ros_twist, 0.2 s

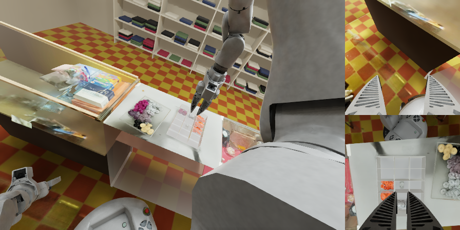R 372 -482 133, 0 0 -100, 77 64 0, 25. L 438 223 -247, 49 0 -87, -2 -100 -1, 119. Base. Head -34 52. Camera 60 -12 585, 50 -52 -70, -48 -83 28

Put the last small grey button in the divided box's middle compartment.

finished: true
